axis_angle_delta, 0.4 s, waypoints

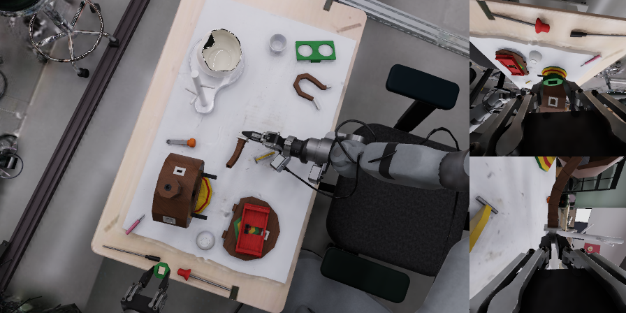R 492 -411 65, 89 30 -35, 33 11 94, 12. L 435 10 147, 18 -67 -72, 87 45 -19, 37. Camera 399 -233 1037, 8 -11 -99, -78 -62 1

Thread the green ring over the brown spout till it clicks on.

right position: -0.5 1.8 0.3; rotation: 0.17 -0.92 0.35 2.1; gripper: 0.0
left position: 1.0 -1.4 2.2; rotation: -0.52 -0.85 -0.08 5.7; gripper: 0.0
